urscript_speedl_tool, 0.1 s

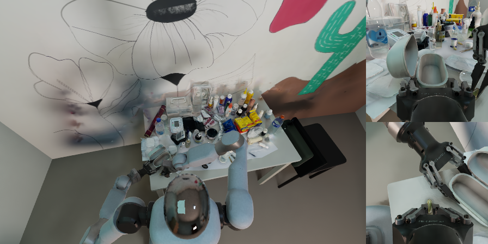R -135 1384 422, -46 89 3, 7 0 100, 9. L -161 1386 508, 69 37 62, 67 0 -74, 61. Camera 1410, 1 85 53, 100 -1 0

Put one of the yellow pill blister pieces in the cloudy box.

speedl(in_tool([0.005, 0.099, -0.088, -0.27, 0.01, 0.54]), a=5) # right
rq_move(251) # right
speedl(in_tool([0.000, 0.000, 0.000, 0.00, 0.00, 0.00]), a=5) # left
rq_move(142) # left
